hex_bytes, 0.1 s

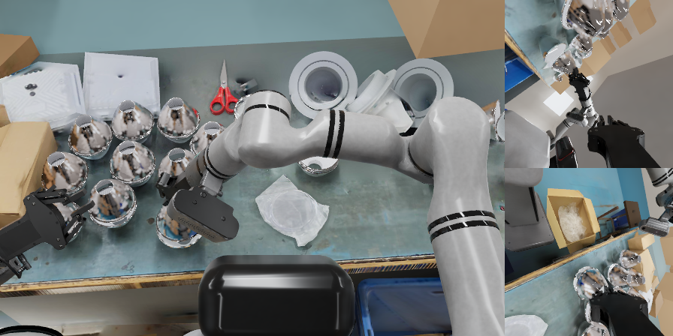R -142 742 414, -49 86 15, -82 -52 26, 5. L -242 606 337, 87 -24 43, -47 -65 60, 16. Camera 879, 0 84 55, 100 0 0

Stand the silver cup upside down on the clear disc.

8017F6800800800800FFF800800800800800800BEB
